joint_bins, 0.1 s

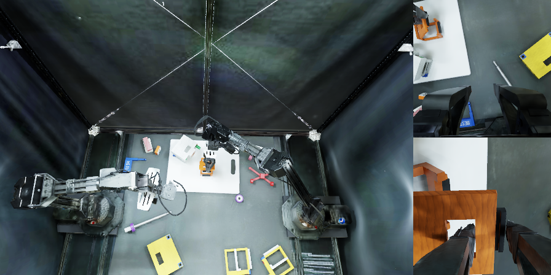R joints -39 45 -36 34 103 145, 196 -17 103, -64 3 -77, -77 1 64, 22. L joints 8 -21 21 0 75 19, 46 182 240, 3 -24 -97, -98 19 -7, 33. Camera -177 10 1254, 42 -2 -91, 2 -100 3

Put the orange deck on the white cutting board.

128 129 127 128 128 128 0 128 128 128 128 128 128 135
